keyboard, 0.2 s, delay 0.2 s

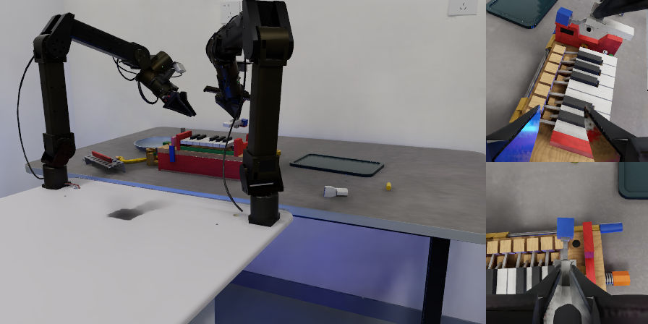R -22 191 1241, 15 83 53, 87 14 -47, 7. L -163 196 1318, 74 64 -20, -15 -13 -98, 39. Camera 371, 0 26 97, 100 1 0

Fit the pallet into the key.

R> d1 f4 l1 x7 L> f1 s1 i1 e3
